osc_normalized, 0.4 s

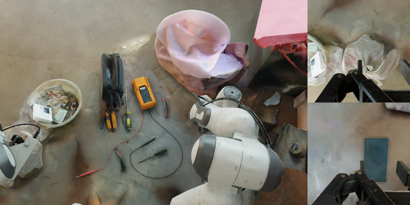R 357 -446 64, 0 2 -100, 92 -38 -1, 54. L 284 382 342, 6 8 -99, -81 59 0, 63. Camera -10 -74 1315, 39 -8 -92, -20 -98 0

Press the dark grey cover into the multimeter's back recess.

[-0.006, 0.001, -0.116, 0.001, 0.011, 0.003, -0.24, 0.000, 0.000, 0.000, 0.000, 0.000, 0.000, -0.42]
